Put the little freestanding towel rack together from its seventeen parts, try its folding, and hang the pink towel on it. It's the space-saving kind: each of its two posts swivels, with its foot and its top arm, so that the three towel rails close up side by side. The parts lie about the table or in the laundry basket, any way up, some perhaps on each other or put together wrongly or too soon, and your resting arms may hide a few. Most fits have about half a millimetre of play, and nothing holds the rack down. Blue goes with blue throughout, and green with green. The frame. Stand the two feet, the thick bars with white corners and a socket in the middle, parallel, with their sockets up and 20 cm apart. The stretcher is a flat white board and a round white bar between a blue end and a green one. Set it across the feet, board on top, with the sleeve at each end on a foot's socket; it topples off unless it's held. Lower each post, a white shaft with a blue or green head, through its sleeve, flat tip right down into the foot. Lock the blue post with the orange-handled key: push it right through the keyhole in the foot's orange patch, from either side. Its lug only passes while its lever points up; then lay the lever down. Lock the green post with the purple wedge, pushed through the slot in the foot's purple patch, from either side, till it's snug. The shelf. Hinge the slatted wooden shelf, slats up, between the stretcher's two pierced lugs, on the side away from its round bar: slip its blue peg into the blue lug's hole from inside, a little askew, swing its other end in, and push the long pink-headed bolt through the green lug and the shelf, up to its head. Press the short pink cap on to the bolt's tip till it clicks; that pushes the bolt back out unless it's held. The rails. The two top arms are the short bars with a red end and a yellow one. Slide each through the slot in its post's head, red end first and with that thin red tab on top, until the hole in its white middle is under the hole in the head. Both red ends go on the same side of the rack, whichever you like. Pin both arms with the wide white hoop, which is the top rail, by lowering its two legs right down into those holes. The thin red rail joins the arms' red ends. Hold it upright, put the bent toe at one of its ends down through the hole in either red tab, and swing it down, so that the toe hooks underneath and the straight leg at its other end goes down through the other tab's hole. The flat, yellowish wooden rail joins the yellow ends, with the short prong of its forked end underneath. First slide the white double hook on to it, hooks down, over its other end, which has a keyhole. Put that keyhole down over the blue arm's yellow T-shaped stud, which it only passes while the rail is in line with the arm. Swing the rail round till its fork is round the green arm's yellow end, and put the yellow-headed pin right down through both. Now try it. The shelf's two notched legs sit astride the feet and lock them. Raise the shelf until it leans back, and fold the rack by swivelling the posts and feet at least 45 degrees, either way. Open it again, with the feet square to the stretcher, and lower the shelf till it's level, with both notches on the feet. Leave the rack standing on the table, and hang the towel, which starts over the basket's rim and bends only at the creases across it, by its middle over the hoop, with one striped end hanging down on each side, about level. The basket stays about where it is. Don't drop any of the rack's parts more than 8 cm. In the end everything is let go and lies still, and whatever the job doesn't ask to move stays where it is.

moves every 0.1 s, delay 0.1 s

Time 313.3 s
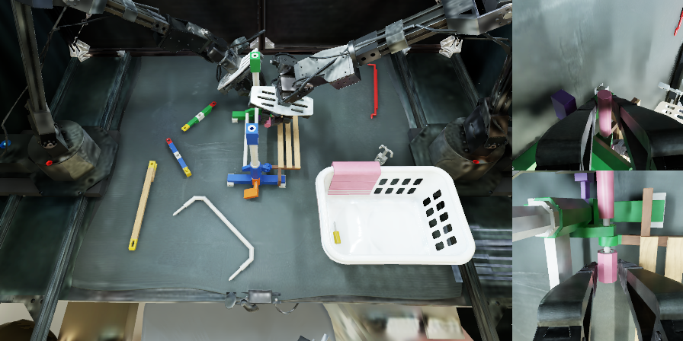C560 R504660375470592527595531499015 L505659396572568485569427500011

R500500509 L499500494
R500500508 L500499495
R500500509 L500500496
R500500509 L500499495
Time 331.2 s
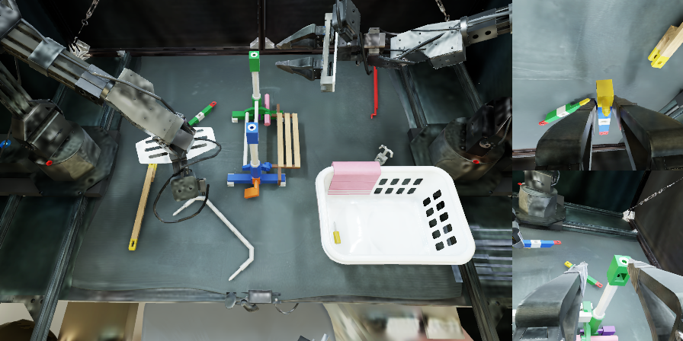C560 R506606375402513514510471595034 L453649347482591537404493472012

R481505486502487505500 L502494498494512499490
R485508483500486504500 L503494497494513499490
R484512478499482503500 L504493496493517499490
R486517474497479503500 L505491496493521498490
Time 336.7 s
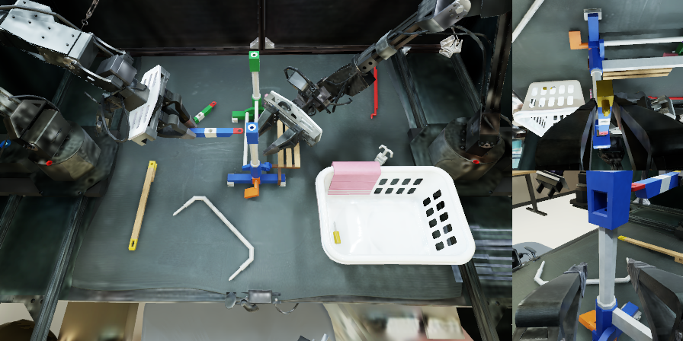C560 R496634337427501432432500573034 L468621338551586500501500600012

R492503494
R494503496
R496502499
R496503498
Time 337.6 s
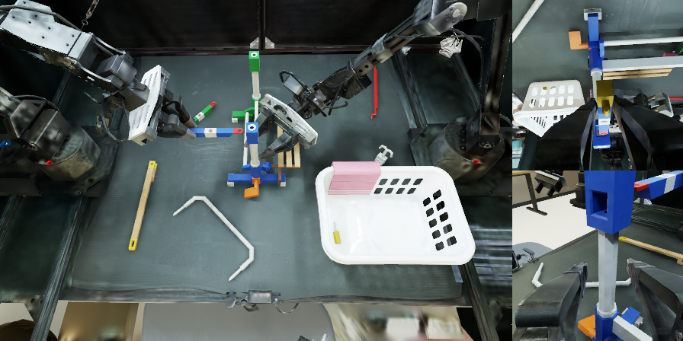C560 R494634335427501432432500573034 L468621338551586500501500600012

hold
hold
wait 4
R500500501499500499467
R500500500499500500467
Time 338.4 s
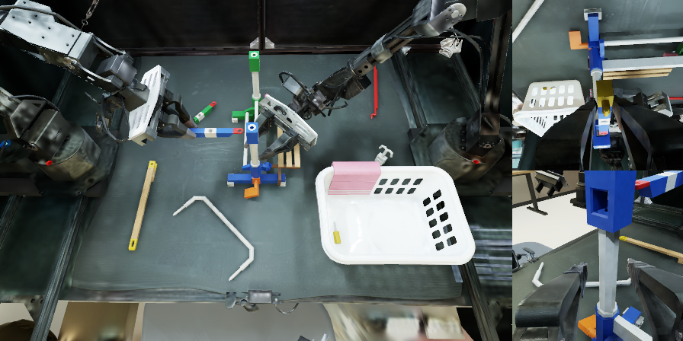C560 R494635335427501431431501573027 L468621338551586500501500600012

R499499501500500500481
R500499501500500500487
R500500500500500500487
R500499501500500500487
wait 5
L501502499500501498490
L502505498500502498490
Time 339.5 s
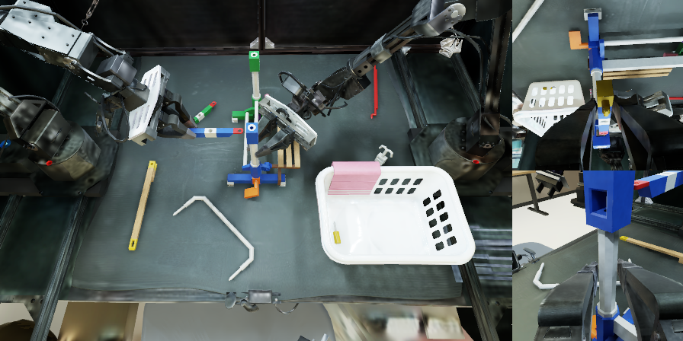C560 R494635335427501431431501573015 L468620338551586500501500600012

L500506498
L499505499
L498504500
L498504500
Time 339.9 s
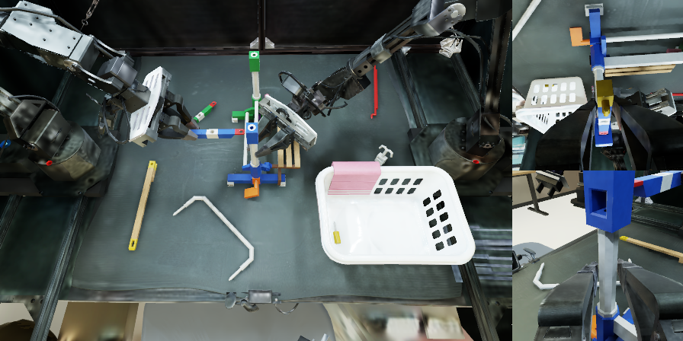C560 R494635335427501431431501573015 L469621338553585499502500600012

L498504501
L498504501
L498503500
hold
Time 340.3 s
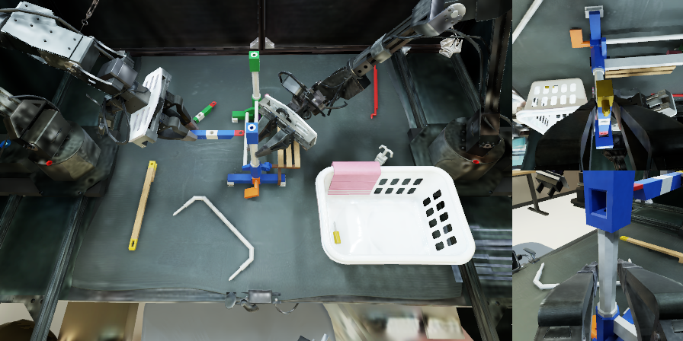C560 R494635335427501431431501573015 L468622338553585499503500600012

hold
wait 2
L502498500499500502490
L504496500499500503490
L508495500
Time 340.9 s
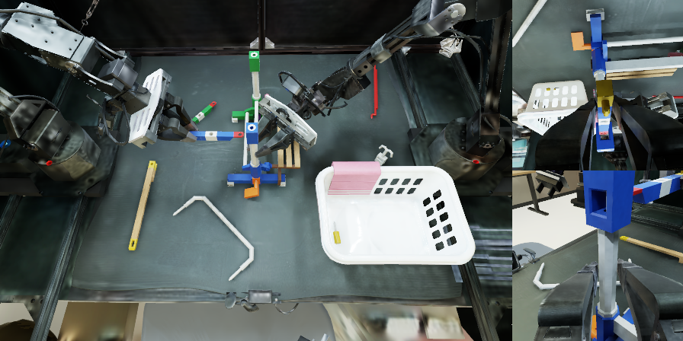C560 R494635335427501431431501573015 L468622337551586498503500600012

L511495500
L511495500
L512494500
L513494500
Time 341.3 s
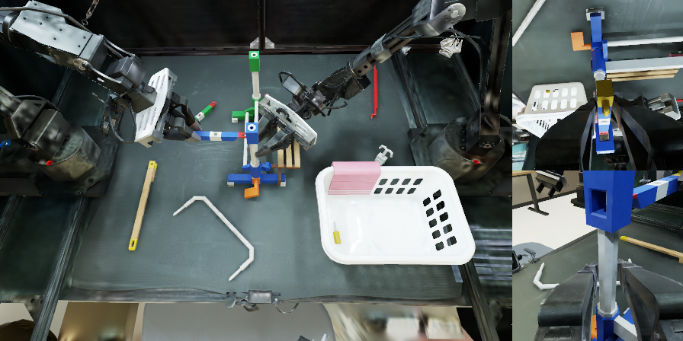C560 R494635335427501431431501573015 L470622338549587498503500600012

L514493500
L513493500
L513494500
L509495500
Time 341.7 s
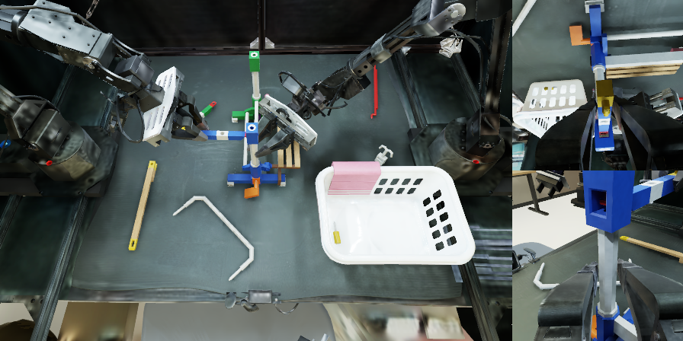C560 R494635335427501431431501573015 L474622338549587498503500600012

L509495500
L509495499
L510495500
L510496500
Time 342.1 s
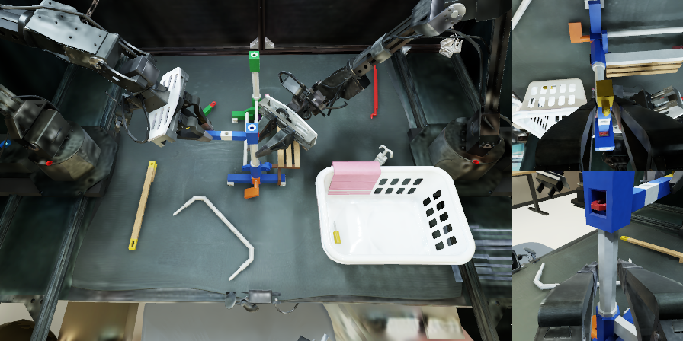C560 R494635335428501431431501572015 L476622337549587498503500600012

L509494500
L508494500
L507493500
R498499501 L507493500500500497490
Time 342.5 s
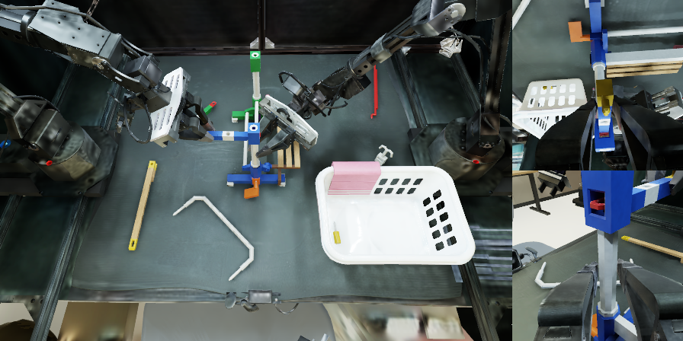C560 R495635335428502430430501572015 L476622337549587498503501600012

R498500501 L507493500
R498500501 L507493500
R498500501 L507494500
L507494500
R498500501 L507494500
L507494500
R498500501 L507494500
L507493500
R498500501 L507494500
L506494500
R498499501 L506494500
R498500501 L507494500
R498500501 L506494500
L506493500
L506495500
R498499501 L506495501
L506495500
R498500502 L506495500
R498499501 L506494500
R498499501 L503494500
L500494500
R498500502 L498495501
R498500501 L495496501
L492498500
L491499499
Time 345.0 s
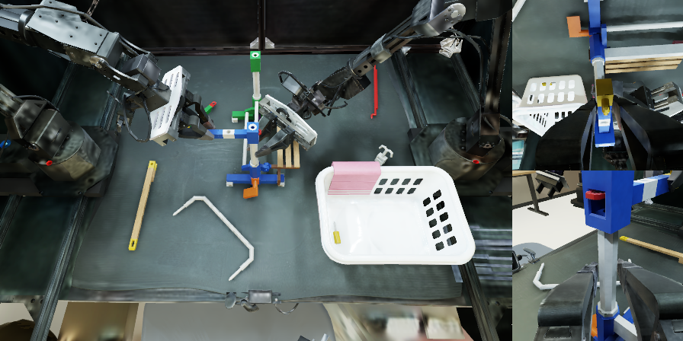C560 R494634335427501431431501573015 L476621338550586498503500600012

L493499499
L495499499
L496498499
L497498499
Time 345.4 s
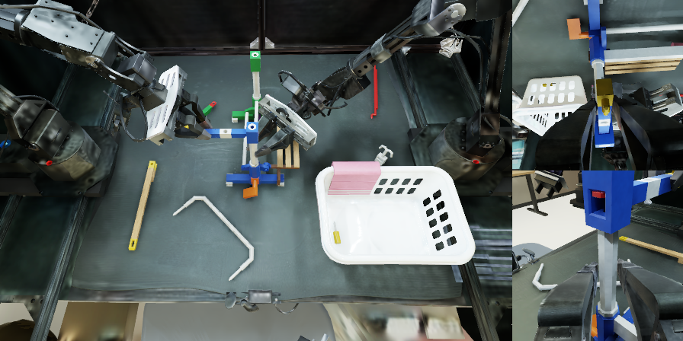C560 R494634335427501432432501573015 L475621338550586498503500600012

L497498499
L497498499
L497499499
hold
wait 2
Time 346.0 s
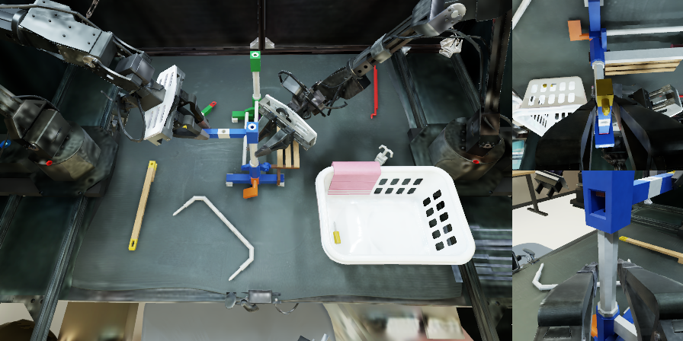C560 R494634335427501432432501573015 L474621338550586498503500600012

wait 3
L503498501500500502490
L505497501500501504490
L507497501500501504490
L508498500
L509499500
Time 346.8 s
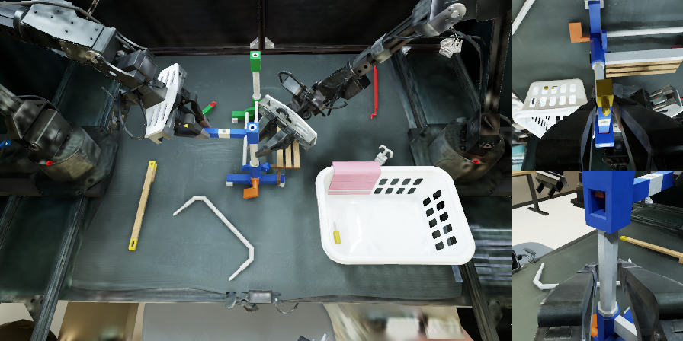C560 R494635335427501431431501573015 L475620338547588498503501600012

L509499501
L509500500
L509500500
L508501500
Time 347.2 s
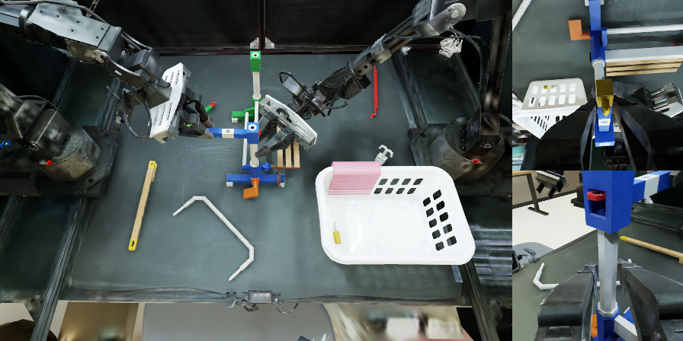C560 R494635335427501431431501573015 L477620338547588498503501600012

L505500500
L504500500
L504500501
L504500501
L503500501
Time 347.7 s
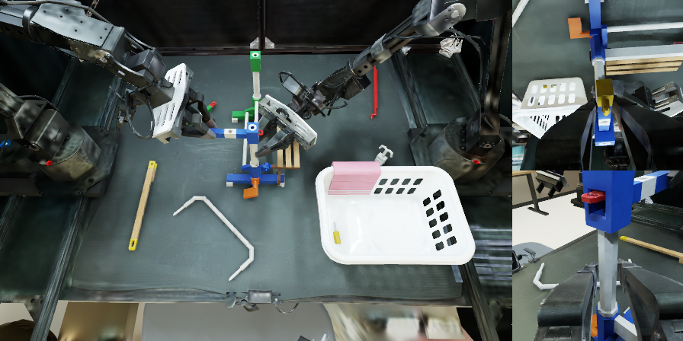C560 R494635335427501431431501573015 L478620338547588498503501600012

L502500500
hold
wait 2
L505501500500500498490
L509500500
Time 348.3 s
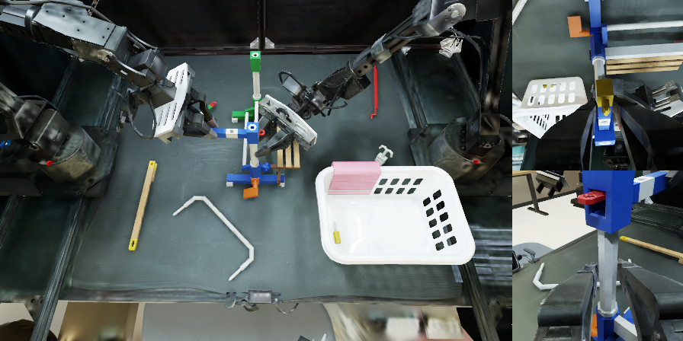C560 R494634335427501431431501573015 L478620338547588498504501600012

L514501500
L515500499
L511500499500500499490
L509500500
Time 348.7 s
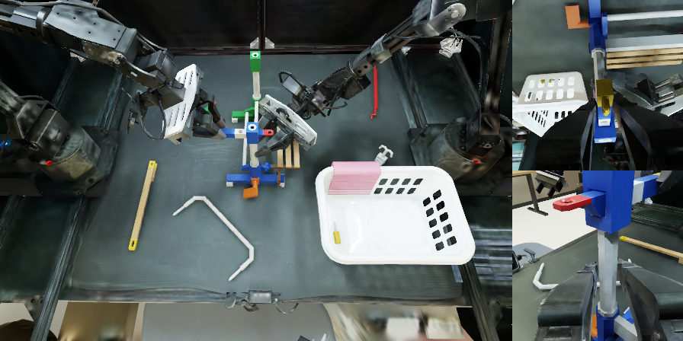C560 R494634335427501431431501573015 L483620337549587498504501600012

L509500499
L509500499
L508500500
L507499500
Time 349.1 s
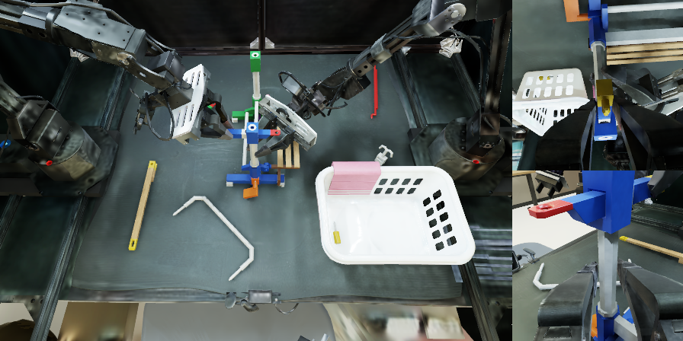C560 R494635335427501431431501573015 L486620337549587498504501600012

L506499500
L506499500
L504500500
hold
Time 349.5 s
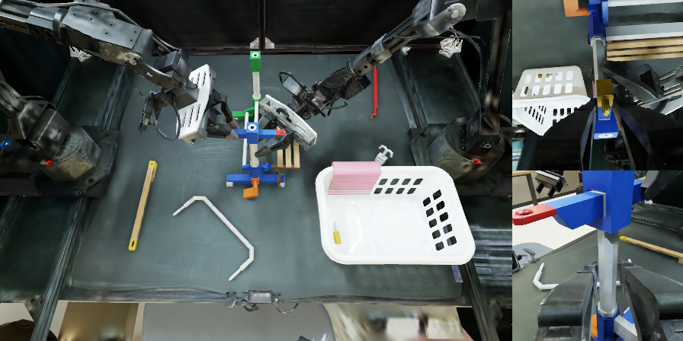C560 R494635335427501431431501573015 L488620337549587497504501600012

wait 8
L498499500
L497500500
L496499500
L495500500
L495499501
L495500501
L496500500
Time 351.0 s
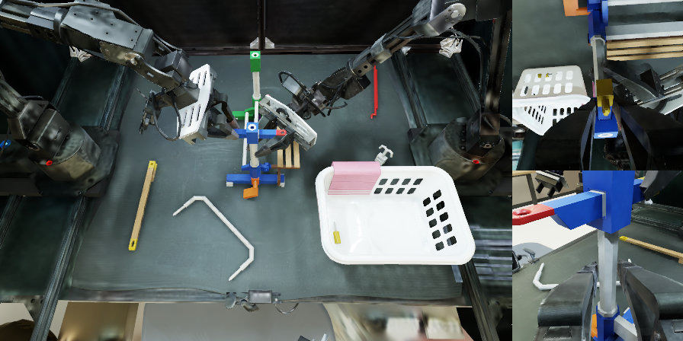C560 R494634335427501431431501573015 L488620337549587497504501600012

L496500501
L496500500
L497500500
hold
hold
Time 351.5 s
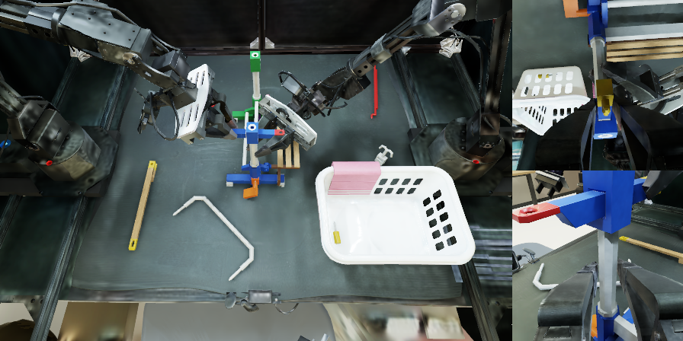C560 R494634335427501431431501573015 L488620337549587497504501600012

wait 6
R500500501500500500518 L501500500500500500514
R500499500500500500518 L500500500500500500510
R500500500500500500514 L500500500500500500507
hold
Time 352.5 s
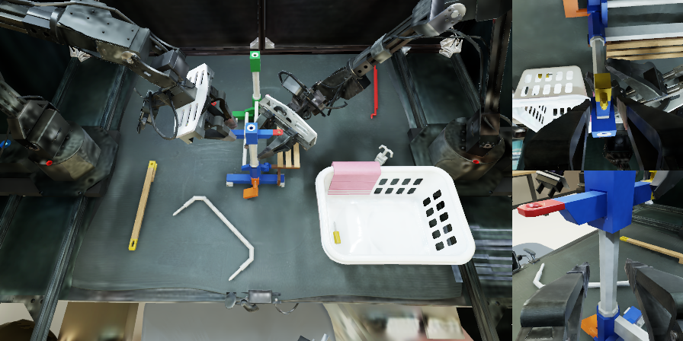C560 R494634335427501431431501573030 L487620337549587497504501600021

hold
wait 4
R509495509 L499487500
R518488518 L499474500
R517481527503505502500 L500468494496498498500
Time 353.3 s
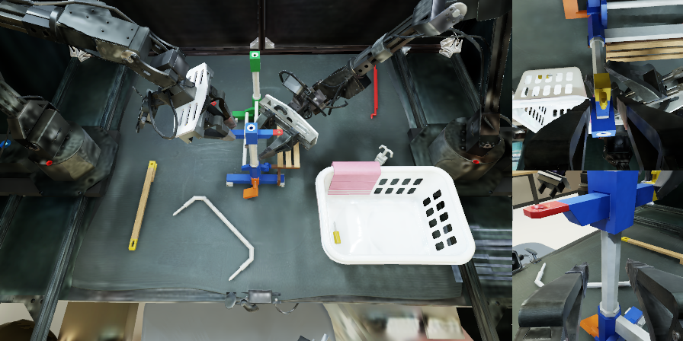C560 R495633336428501431431501572031 L487619338548588498504501600021

R512477532505510503500 L501470486491495497500
R501475529508514505529 L503481478485492496525
R493475527510517506529 L504492474482490496525
R489475527510520506517 L505498473480489496514
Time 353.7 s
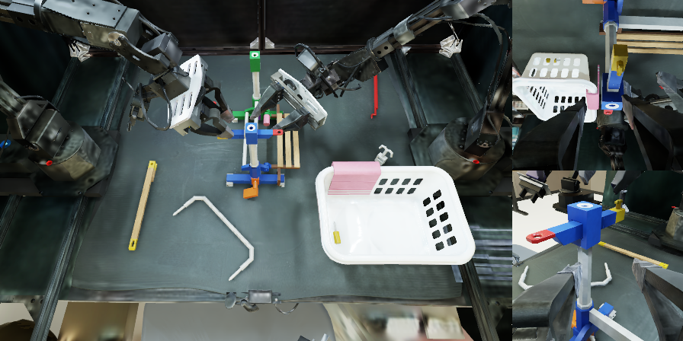C560 R497624347420501440440492580050 L487612333551586492496512599037

R489474529509521505500 L503504473480488498500
R492473528509521504500 L502505475480487499500
R495473527508521504500 L501505476480487499500
R498484516505514502500 L501504484486492499500
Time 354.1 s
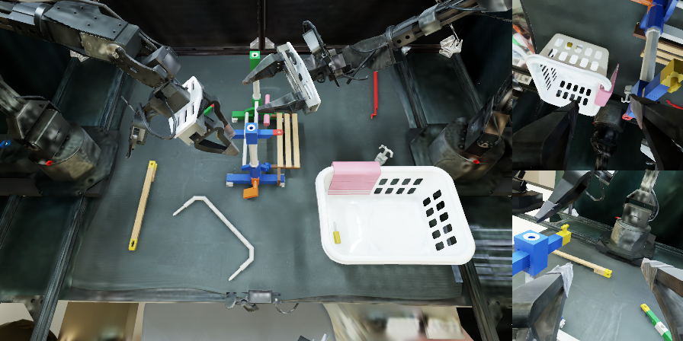C560 R493614358407500463464477590059 L489613324555581480482535592045

R501485516503514501500 L500504486487492500500
R503482522504517500500 L500503485484489500500
R503486516503513500500 L500502488488492500500
R507485517502514499500 L500502488487492500500
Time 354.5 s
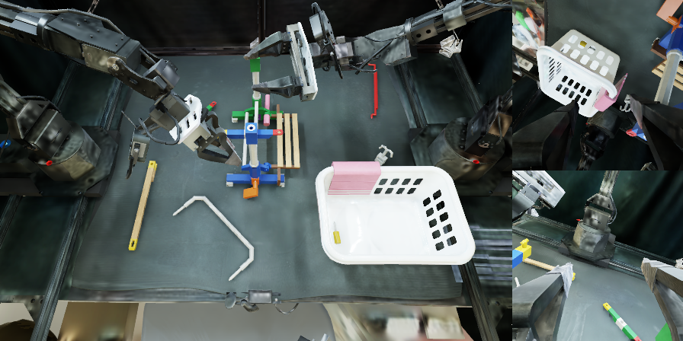C560 R493606365402499481482471594059 L489615320558577473472550582045

R510483520503517499500 L500503488484489501500
R508486516502514499500 L500502490487491501500
R513489516500514497500 L500503490487491501500
R519489518499516495500 L500503489485489501500
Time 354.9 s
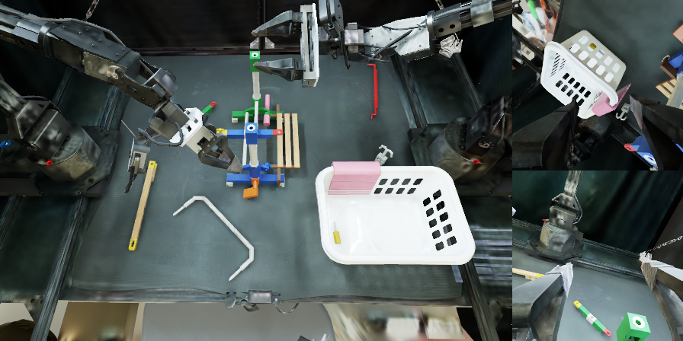C560 R496598372400499500500467594059 L489616316561573468463561570045

R517491515498513496500 L500502491488490501500
R522494511496513495500 L500503492488490501500
R529497511494515492500 L500504492486489502500
R526498507494512493500 L499503494488490502500
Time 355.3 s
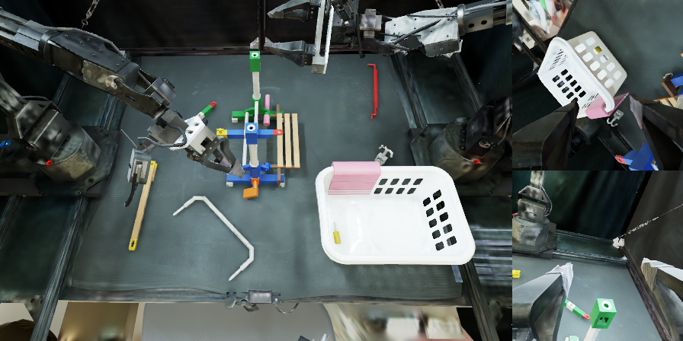C560 R504592379402503518516468593059 L489617313564569466455570556045

R528504498490508492500 L500503494488490502500
R532509491488506490500 L500504495487489502500
R531510489489504489500 L499505495488490502500
R528513481488500490500 L499504496488490502500
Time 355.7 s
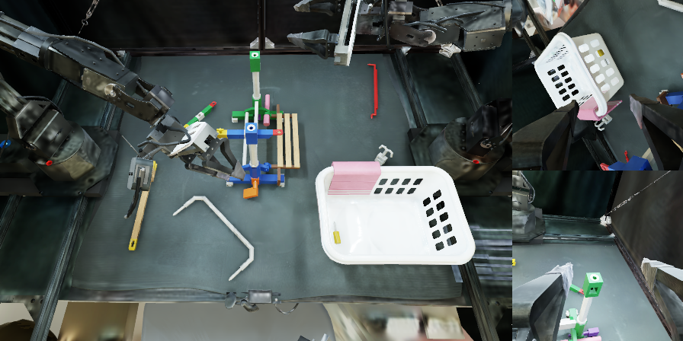C560 R516590379405513528525476594059 L489619311567565464447575539045

R527515475487497490500 L499505497488490502500
R527516469487494490500 L499505498487489502500
R517514478491495492500 L499504498491492502500
R514514477492493494500 L499503498492493502500
